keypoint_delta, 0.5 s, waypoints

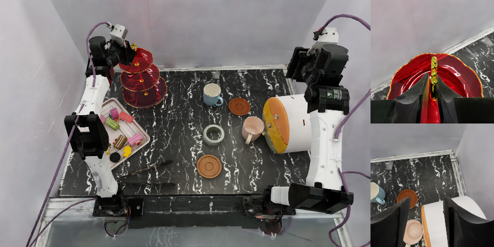R 366 557 542, 12 32 94, 99 0 -13, 48. L -238 672 754, 49 20 85, 87 -2 -49, 6. Camera 965, -2 86 50, 100 3 0

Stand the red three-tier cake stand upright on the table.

R499501500498498501506498499 L516446482518487487532485485
